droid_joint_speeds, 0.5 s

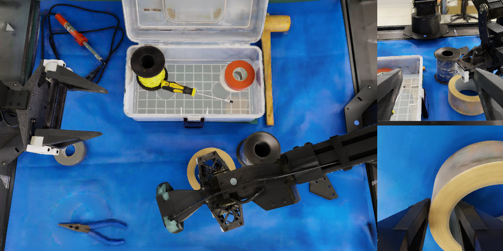R joints 20 27 5 4 60 -3, -154 -57 34, -4 -3 -100, 94 34 -5, 21. L joints -5 -37 76 -2 -38 2, -23 160 237, -7 -100 -2, -100 7 -1, 63. Camera -140 10 678, 21 0 -98, 1 -100 0

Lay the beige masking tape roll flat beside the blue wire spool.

[0.00, 0.00, 0.00, 0.00, 0.00, 0.00, 0.37, 0.00, 0.00, 0.00, 0.00, 0.00, 0.00, 0.00]
